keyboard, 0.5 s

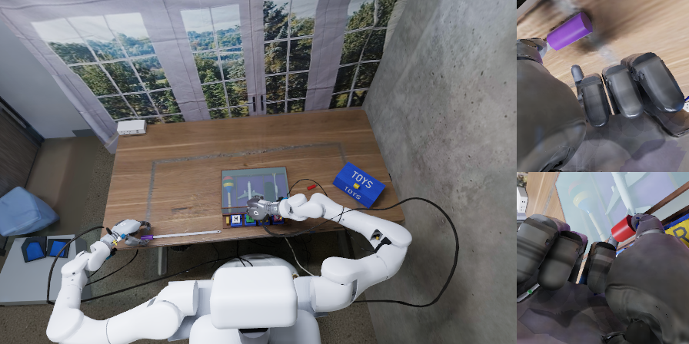R -5 1236 545, -5 71 71, 100 0 7, 24, tips -43 -150 240, -41 -183 241, -15 -141 140, 8 -146 132, 23 -149 128. L -508 1306 430, 21 98 2, -10 0 99, 40, tips -65 136 233, -65 186 233, -27 144 136, -6 144 133, 13 147 129. Camera 1353, 0 86 51, 100 0 0

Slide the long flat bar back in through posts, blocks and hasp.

R> f10 s3 x8 L> x1
